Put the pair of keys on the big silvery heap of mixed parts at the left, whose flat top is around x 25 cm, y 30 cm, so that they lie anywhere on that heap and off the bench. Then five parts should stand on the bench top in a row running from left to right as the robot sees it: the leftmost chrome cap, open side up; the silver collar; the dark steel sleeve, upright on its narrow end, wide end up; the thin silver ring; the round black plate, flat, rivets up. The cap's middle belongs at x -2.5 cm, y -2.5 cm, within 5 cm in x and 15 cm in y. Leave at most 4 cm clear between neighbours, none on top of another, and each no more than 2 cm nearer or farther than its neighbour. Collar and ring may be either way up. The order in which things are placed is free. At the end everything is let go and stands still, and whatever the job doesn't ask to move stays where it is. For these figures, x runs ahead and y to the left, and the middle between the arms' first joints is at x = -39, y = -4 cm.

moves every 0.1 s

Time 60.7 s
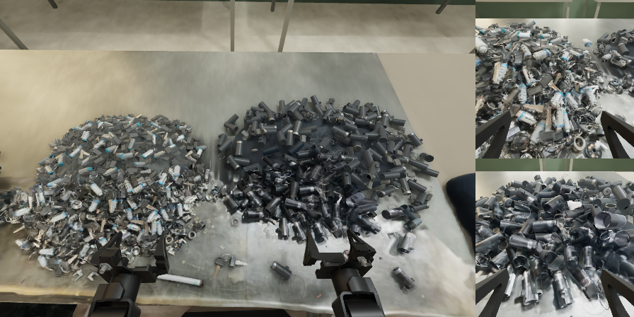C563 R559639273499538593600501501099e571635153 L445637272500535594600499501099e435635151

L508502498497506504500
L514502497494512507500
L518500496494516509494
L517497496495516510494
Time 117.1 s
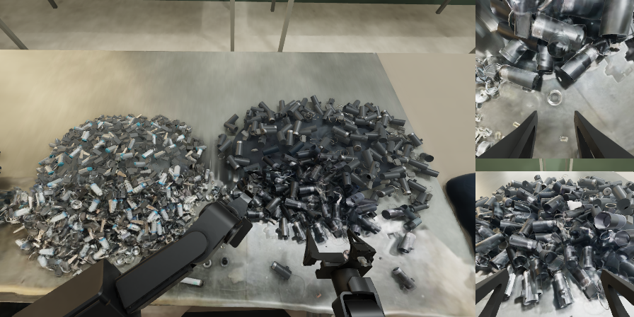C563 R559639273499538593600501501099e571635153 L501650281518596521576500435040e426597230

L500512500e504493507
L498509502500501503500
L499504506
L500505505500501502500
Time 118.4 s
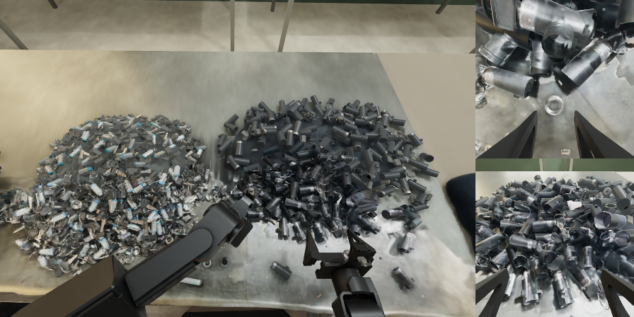C563 R559639273499538593600501501099e571635153 L501657281515597518576500434040e428596231

hold
hold
L501502502
L501505504
L501507505
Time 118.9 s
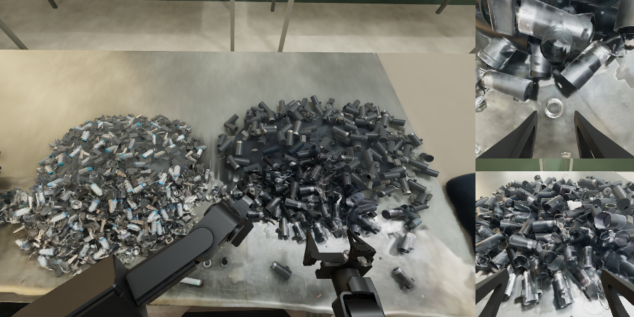C563 R559639273499538593600501501099e571635153 L501657282516597519575500434040e429596231

L499509503
L498509502
L498509501
L499507500
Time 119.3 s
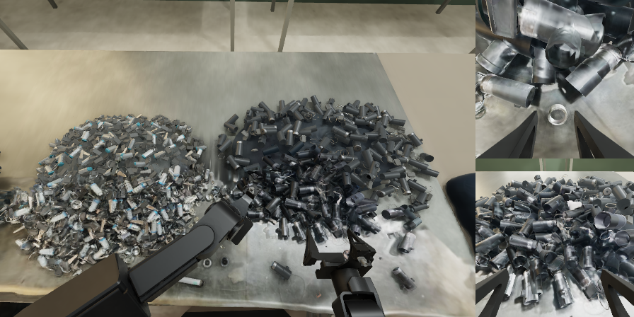C563 R559639273499538593600501501099e571635153 L501660283516597519575501434040e430596232

L499505498
L500504498
L499504498
L499504498
L500504498
L500503499
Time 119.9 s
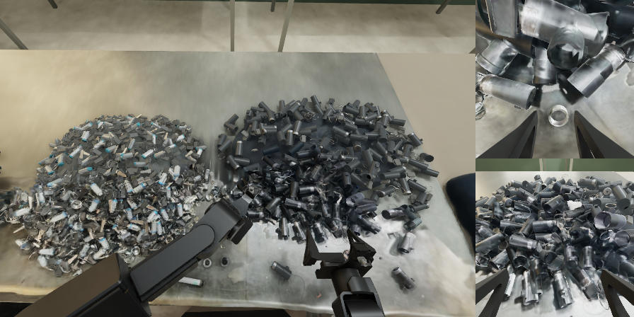C563 R559639273499538593600501501099e571635153 L501660283515597519575501434040e430596232

hold
hold
hold
L500500499500500500472
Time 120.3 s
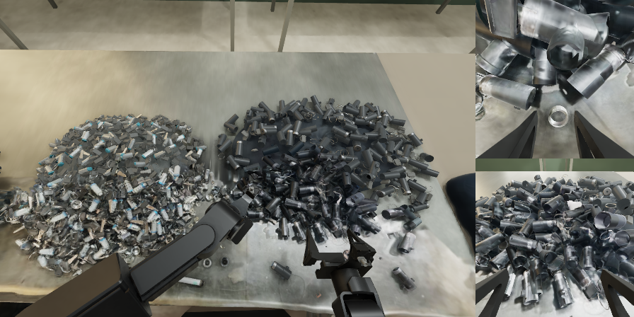C563 R559639273499538593600501501099e571635153 L501660283515597519575501434040e430597232

L500500499500500500472
L500500500500500500484
L500500499500500500493
L500500500500500500493
L500500500500501500493
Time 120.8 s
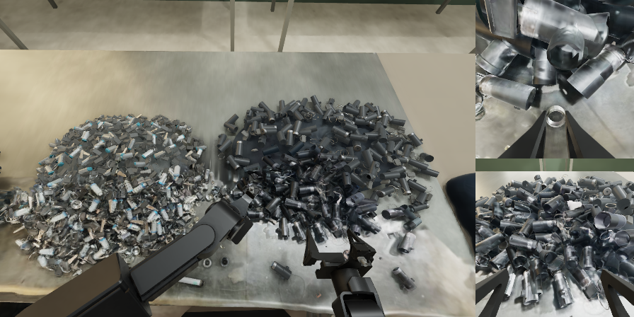C563 R559639273499538593600501501099e571635153 L501660283515597519575501434020e430596232

L500487498
L500474498
L504470490501507498490
L505470485502513497490
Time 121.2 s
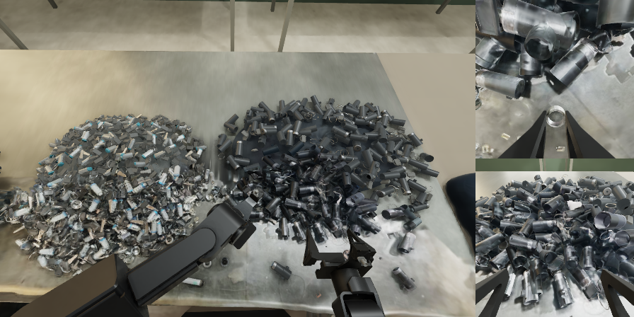C563 R559639273499538593600501501099e571635153 L503655279516597516571499430020e429596232

L501480479502516499490
L501489474502518499490
L503494470501520499490
L502495469500519499490e486489501
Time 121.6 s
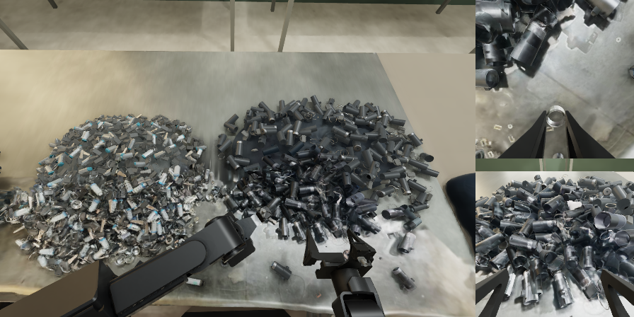C563 R559639273499538593600501501099e571635153 L503653268520597511552499415020e423594231

L502496470500518499490e488488502
L501494473502519500490
L501493484502512499490
L501500488502508500490
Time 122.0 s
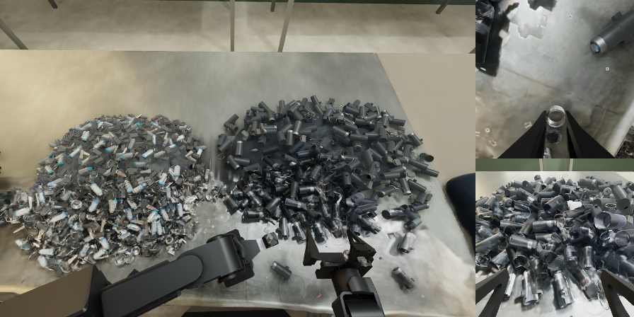C563 R559639273499538593600501501099e571635153 L504653259522597507535499406020e420591231

L500504490501508500490
L499506490501508500490
L498507495501503500490
L496507500
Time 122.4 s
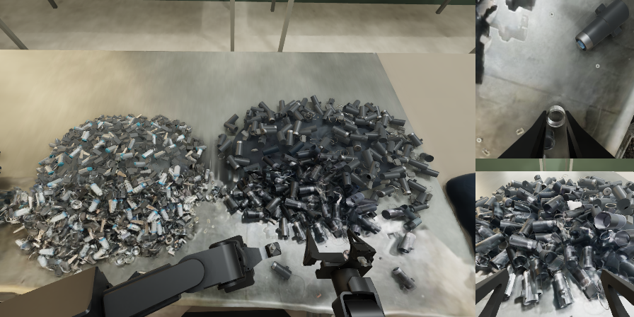C563 R559639273499538593600501501099e571635153 L506655256524597506527500404020e421592231

L496507501
L496509500
L495512500
L496512500
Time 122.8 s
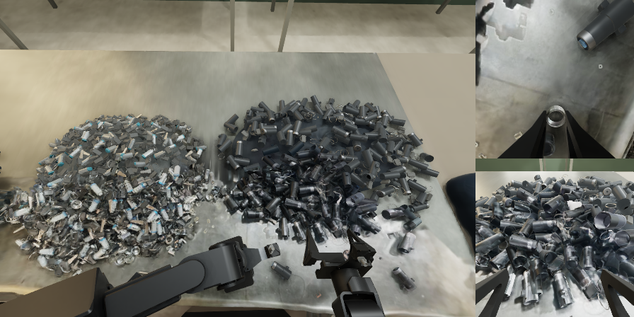C563 R559639273499538593600501501099e571635153 L506657256524597507527500404020e421592231

L496510500
L496507501
L496504501
L496503501
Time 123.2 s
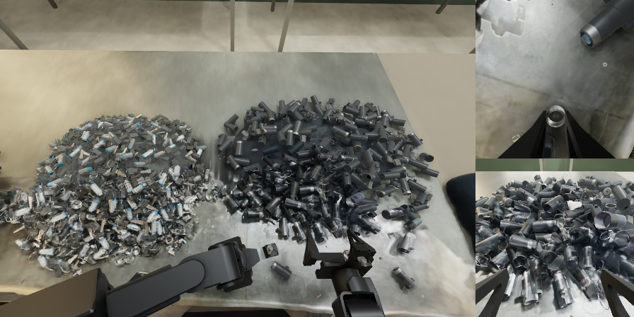C563 R559639273499538593600501501099e571635153 L505659256523597506527500404020e421593231

L497503501
L497503501
L496503501
L497502500
hold
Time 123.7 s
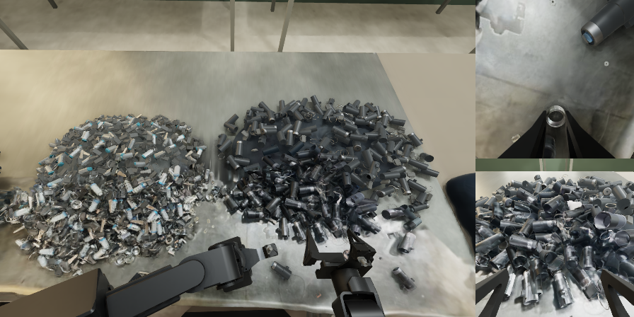C563 R559639273499538593600501501099e571635153 L505659256523597507527500404020e421593231

hold
hold
R504502497493496498495 L500500500500500500527
R509504494487491495495 L500500500500500500527
R516498494487490493491 L499487500500500500520
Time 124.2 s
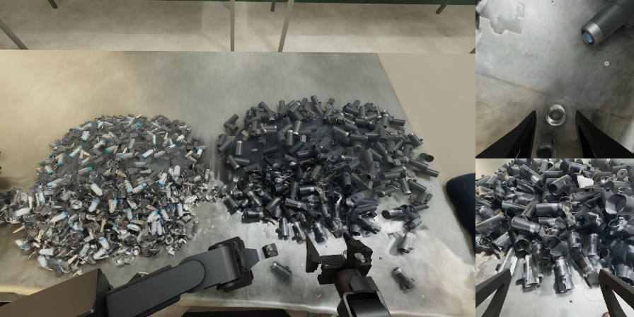C563 R559643270493552585600498509092e576633154 L504660256522597507527500404044e420593230

R518494497487490493494 L499474500
R513493498490491495491 L492464500501499497500
R513494499491493495494 L485458500503497495500
R510497497491494496500 L480460502503496495500
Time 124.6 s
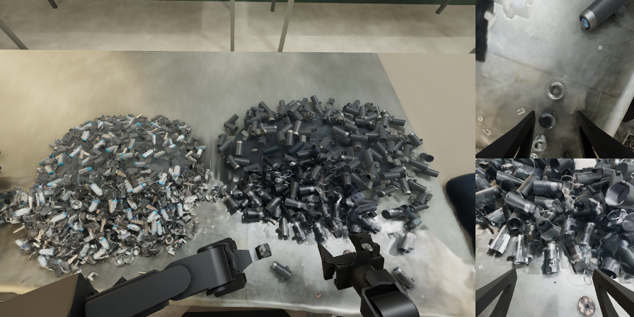C563 R564644268487567573597494522082e588630158 L498652255521597507531500405045e414590229

R509497499493494496494 L477469499503496495500
R510498498492493496494 L474475498503495494500
R510500498490493495500 L468479496503494494500
R511501499490493495495 L465482495502493495500
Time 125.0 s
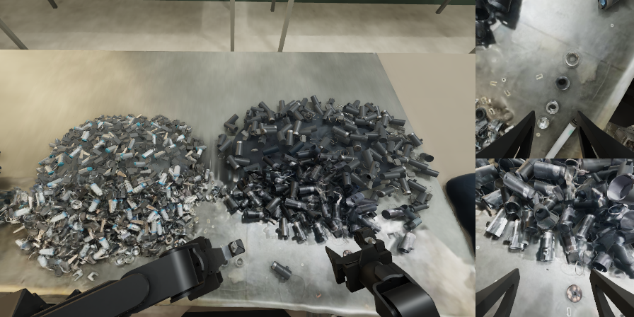C563 R567643266485575564595492531075e594627162 L487646256524596513539502408045e402586223

R509502498490493496495 L469484490501494495500
R511503497490494495500 L471483491501494495500
R511503497490493496494 L469482493502494495500
R510503497490493496494 L468483493502494495500
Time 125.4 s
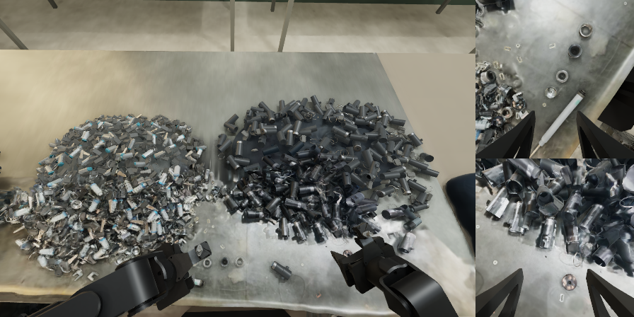C563 R570645264483586549590493543066e602622168 L471642253527595517549502413045e388581212

R512503497489494495500 L468484493502493495500
R510503497489493496494e529477518 L469484493502493495500
R510503498490493496494e532473519 L469483493502494495500
R516504496489493493500 L468483493502494496500
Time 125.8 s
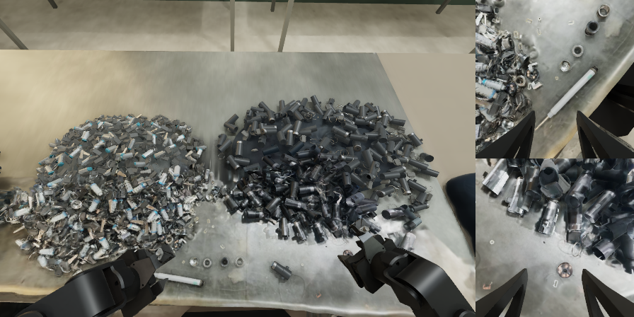C563 R573646262484593533585495553058e611615174 L457639251529593522558501418045e378575201

R511505497489494495494 L468484494502494496500
R506505499490494497494e520477519 L472485494502495496500
R505504499492495497500e522474518 L476486495502495497500
R515503499493496494500 L483487495501496497500
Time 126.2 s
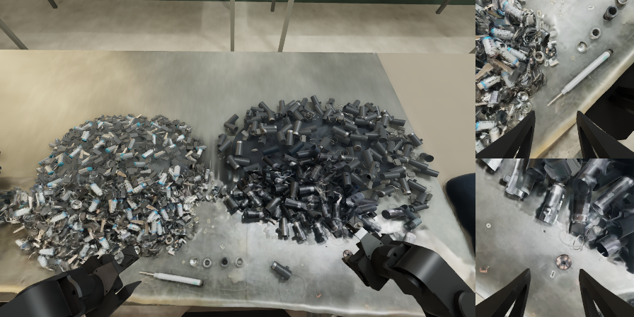C563 R574647260486597521580498560052e617608180 L445636250530592526564501423045e371568192

R507502499496498498500 L494489496501499497500
R503508500498499499500e512484508 L501491498
R502512498498499500500e514481508 L506492499e499503496
R510511497497499497500 L506493499e500504496
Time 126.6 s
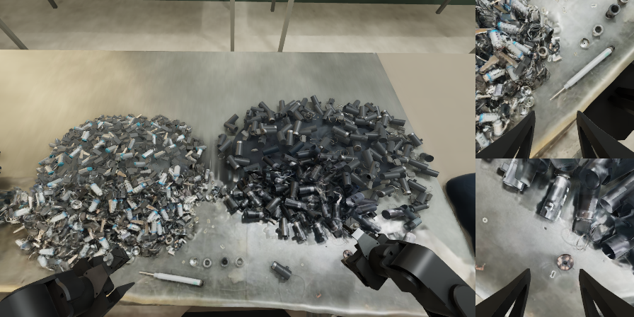C563 R575650260487598517578500562052e621602183 L442635249530591527566501425045e370566189

R509509500498500498500 L506493499
R503508500e506489508 L506493499
R502508500498500499500e508486509 L505493500
R507506499498499498500 L503495501
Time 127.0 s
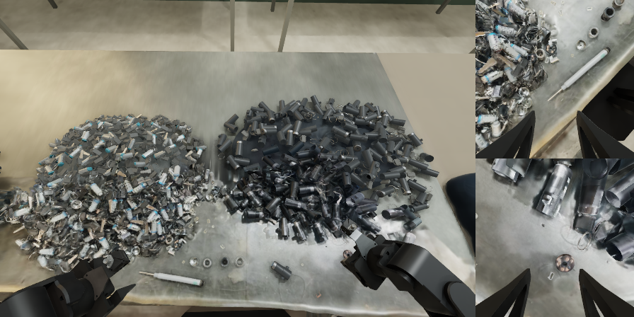C563 R576653259488598515578500563052e623599185 L443634249531591527565500424045e370567189

R506507501 L501497501
R504506499
R504503499e505491505
R503502499e505491505
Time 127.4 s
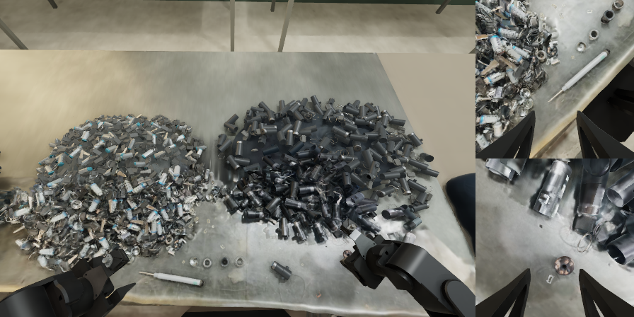C563 R576655259487598514577501563052e624598186 L443633249532591528565501424045e370567189

R505499500
R503498502
R503498503
R502498502
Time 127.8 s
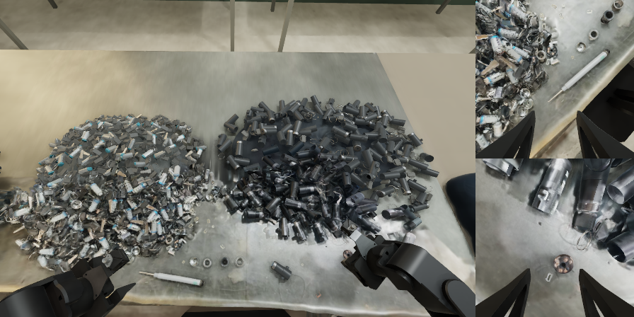C563 R576655259488598514577501563052e625597186 L443633249532591528565501424045e370567189

R502499501
R502500500
hold
hold
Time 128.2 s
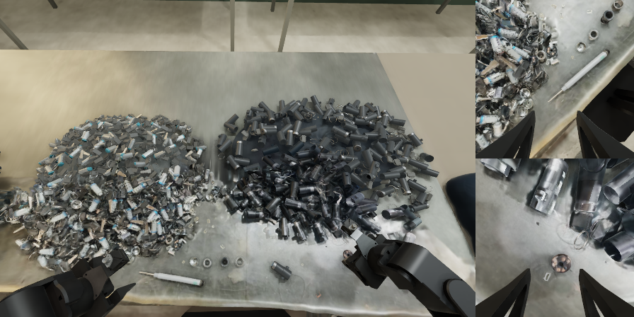C563 R577655259488598514577500563052e625596187 L443633249532591528565501424045e370567189

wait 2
R504504502499500499500
R508508504
R506507503
R502509500e502495505
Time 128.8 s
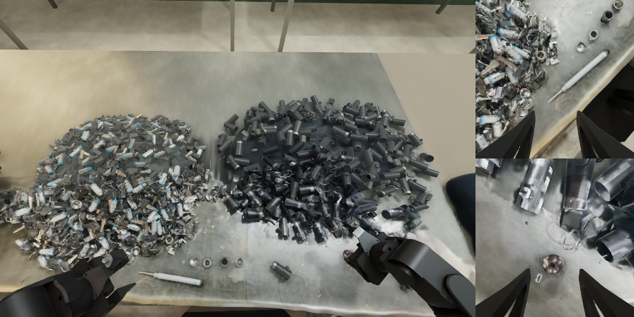C563 R579656261489598514578500562052e625596187 L443633249532591528565501424045e370567189

R499510499e502495506
R501509498
R501509499
R499509499
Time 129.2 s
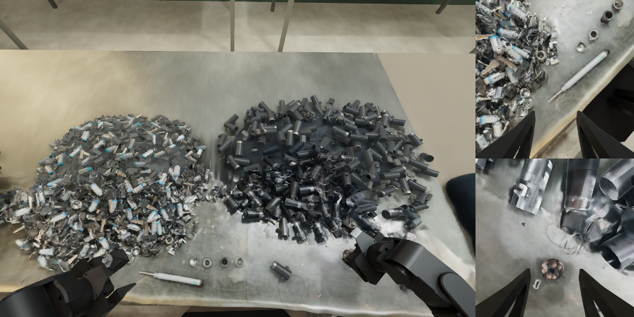C563 R580659261489598514578500563052e625595189 L443633249532591528565501424045e370567189

R498510499
R498509499
R498507498
R496505498e500499503
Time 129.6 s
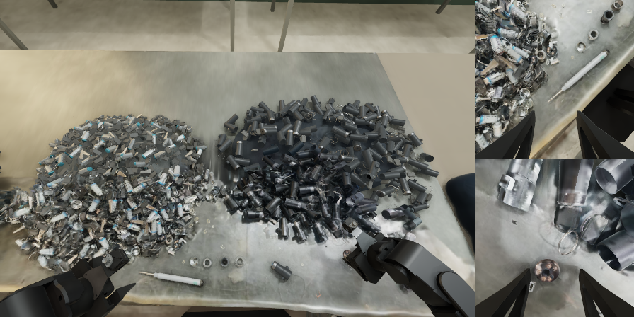C563 R581661261489598514578500562052e625595189 L443633249532591528565501424045e370567189

R495504498e500499503
R496502498
R497501498
R497501498
R497501498
R497501499
R497501499
R498501499
hold
R499500499500500500494
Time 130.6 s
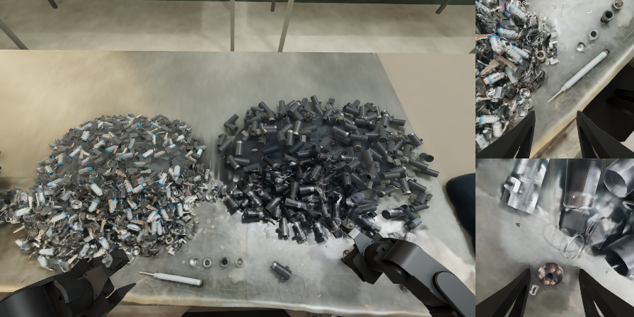C563 R580662261489598514578500563050e625594189 L443633249532591528565501424045e370567189

R499500499500500501494
R500499500500500501468
R501500500500500500472
R501500500500500500485
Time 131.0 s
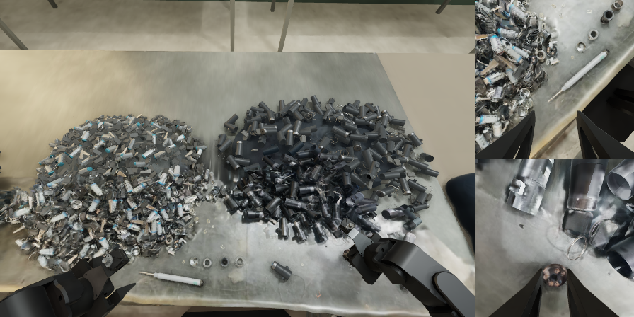C563 R579662261488598514578500563025e625594189 L443633249532591528565501424045e370567189

R501499500500500500493
R501499500500500500493
R501500500500500500493
R500488500
R499475500
R482467502501496500490
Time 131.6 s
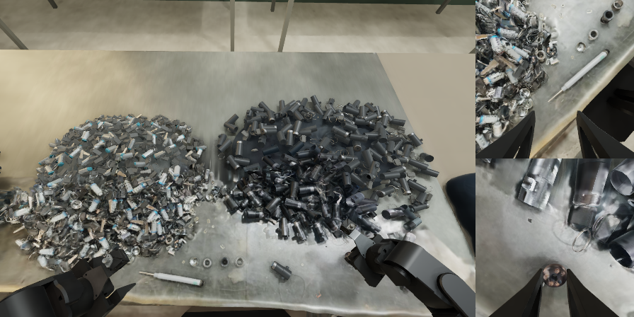C563 R579659259488599511578502563025e626594189 L443633249532591528565501424045e370567189

R466467504502491500490
R454475506503489502490e493497522
R450486503502489503490e490499525
R457492499501489501490
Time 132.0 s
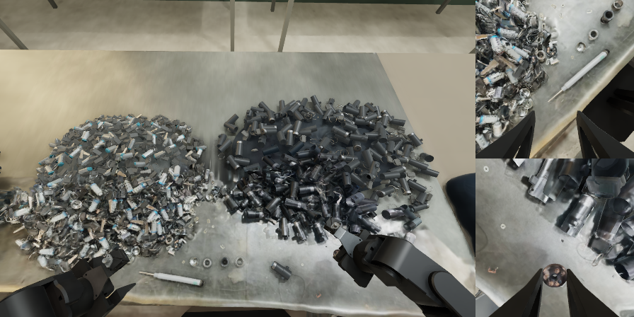C563 R565650259488599511569501572025e624592196 L443633249532591528565501424045e370567189

R459493500501490501490
R457493501501490501490
R459492502502490501490e486499526
R459493502502490501490e486495528
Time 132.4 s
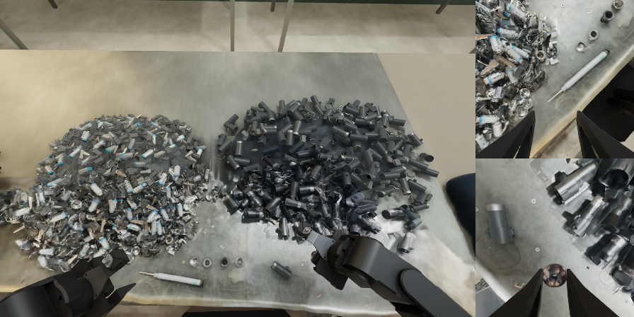C563 R551649259486599509560501580025e618595203 L443633249532591528565501424045e370567189

R461493501501490500490
R458496500501491501490
R456500499501490501490
R459501500501490500490e479496529
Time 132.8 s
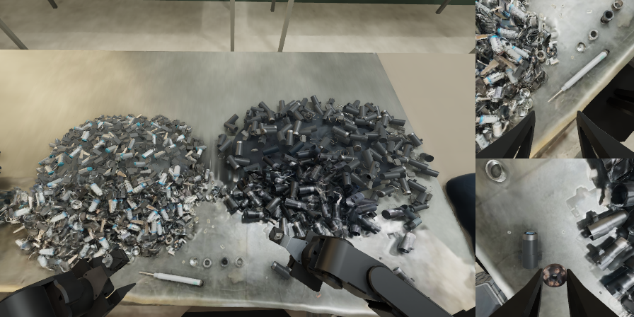C563 R536649257484598508550501587025e610596212 L443633249532591528565501424045e370567189

R462501502501491500490e480491531
R465504503501491499490
R465508501500492500490
R466510499500492500490
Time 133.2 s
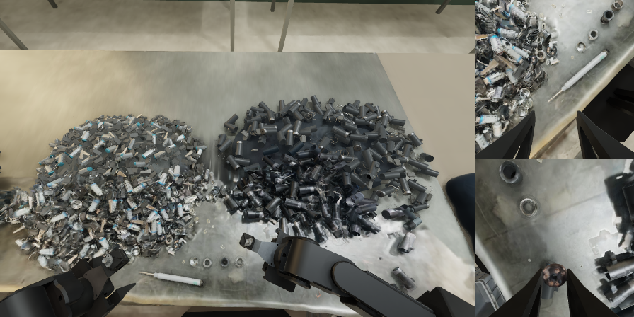C563 R524650257483598506540501592025e603595220 L443633249532591528565501424045e370567189

R480506501501495500490e486492518
R488507504501497499490e490488517
R493509505501497498490
R492514504500498499490
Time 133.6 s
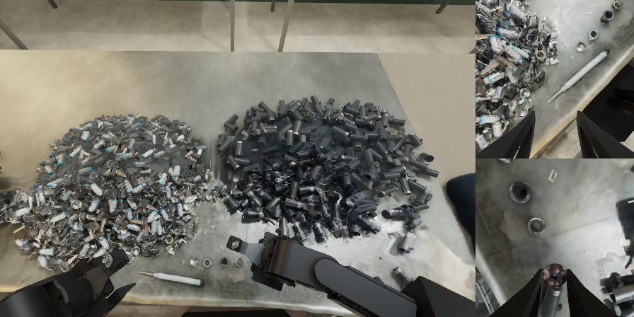C563 R517653257483598506534500594025e598593225 L443633249532591528565501424045e370567189

R491510500
R493509500e493496508
R498510501e496494507
R501509502
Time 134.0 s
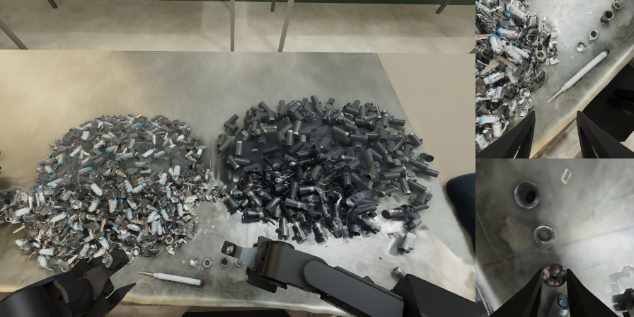C563 R515658255483598504532501595025e595593227 L443633249532591528565500424045e370567189

R501506505
R499506504
R499508502
R498507502
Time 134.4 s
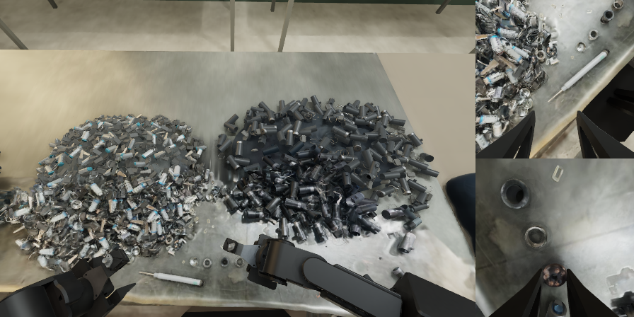C563 R515660257483598505533501594025e595593227 L443633249532591528565500424045e370567189

R498504501
R498503501e497497504
R497502500e497497504
hold
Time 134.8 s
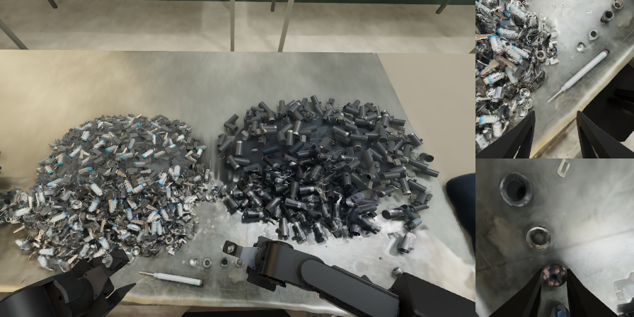C563 R515661256483599505532501595025e594593227 L443633249532591528565500424045e370567189

R498498504
R498498503
R498498502
R498499501
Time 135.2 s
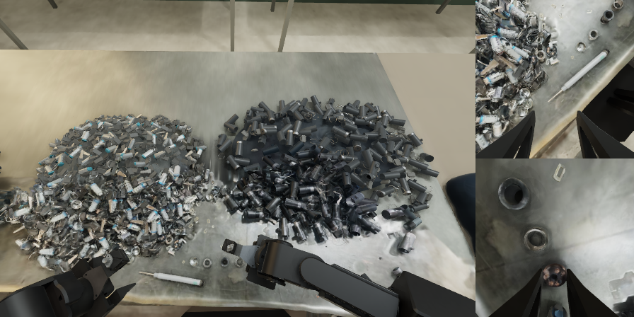C563 R515661257483598505532500595025e594593228 L443633249532591528565500424045e370567189

hold
hold
hold
hold
R500500500500500500516
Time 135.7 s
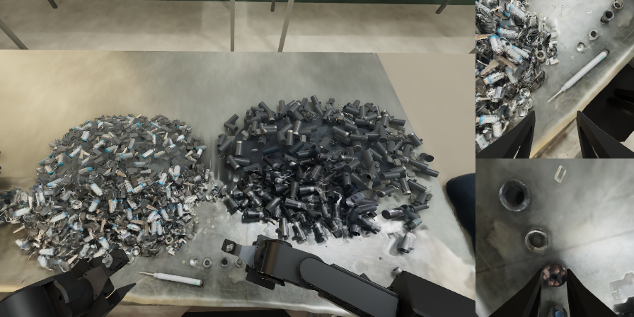C563 R514661257483598505532500595026e594593228 L443633249532591528565500424045e370567189

R500500500500500500516
R500500500500500500512
hold
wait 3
R501486500
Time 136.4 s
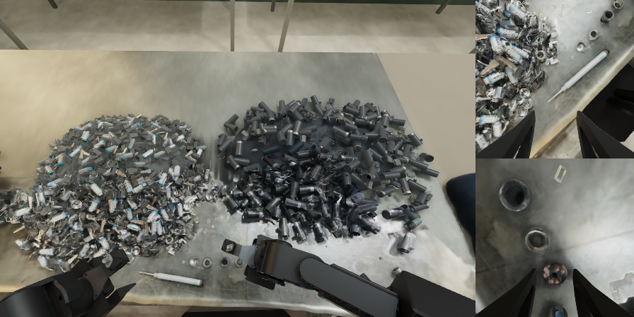C563 R515661257484599505533501594039e595593228 L443633249532591528565500424045e370567189

R502473500
R513460497503503503500
R526455494504507506500
R540468489504508505500
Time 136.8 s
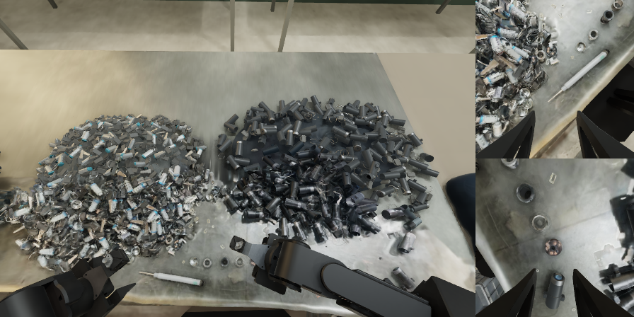C563 R518649256481598507538501593039e600589226 L443633249532591528565500424045e370567189

R538479488504508505500e543483474
R530488483502507506500e535486474
R522493485501504503500
R519495487500503502500
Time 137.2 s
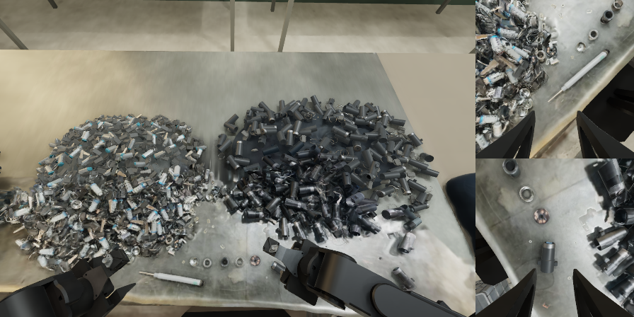C563 R532642254476596514548499588039e615583217 L443633249532591528565500424045e370567189

R516494490501503503500
R516493491501504503500
R519496491501504502500
R513496492501502502500
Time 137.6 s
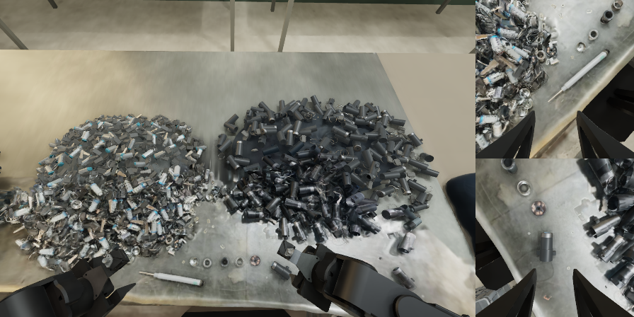C563 R536640252473595517552500585039e620581213 L443633249532591528565500424046e370567189

R510496492500502501500
R509497493
R508497493500502501500
R510498493
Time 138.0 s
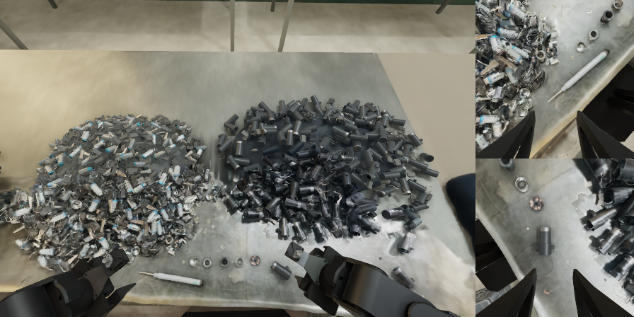C563 R539639251472594518555500584039e623580210 L443633249532591528565500424046e370567189

R510497493500502502500
R507498495
R504500495
R501500495
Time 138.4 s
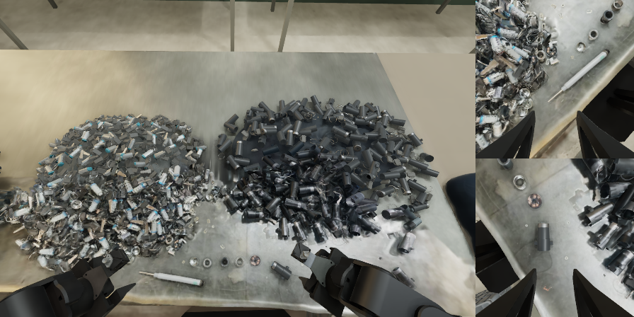C563 R541639251471594519556500583039e624579208 L443633249532591528565500424046e370567189

R501500495
R501500495
R501500496
R502500497
R502500499
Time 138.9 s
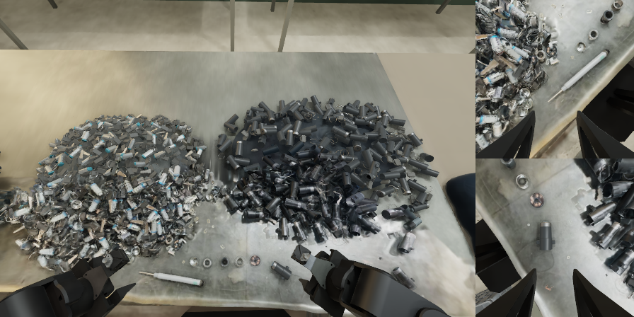C563 R541639250471594519556501583039e624579208 L443633249532591528565500424046e370567189

hold
hold
hold
hold
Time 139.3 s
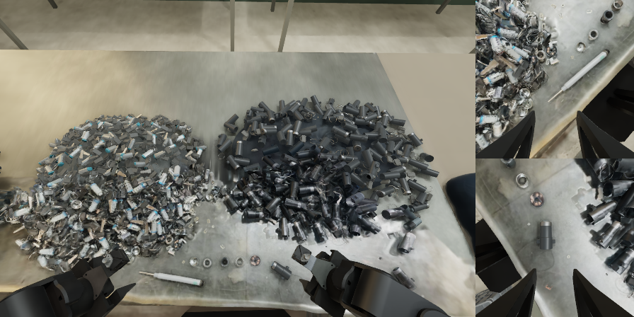C563 R541639250471594518556501583039e625579208 L443633249532591528565500424046e370567189

hold
hold
hold
hold
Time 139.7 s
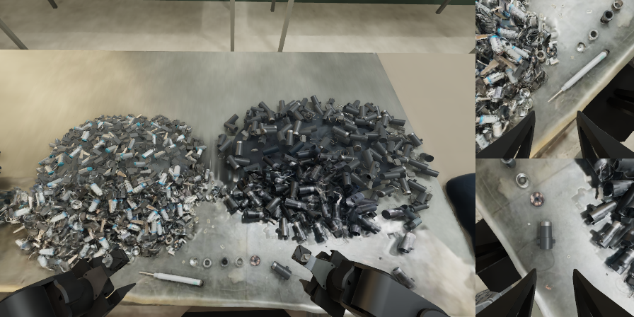C563 R541639250471594518556501583039e625579208 L443633249532591528565500424046e370567189

hold
hold
hold
hold
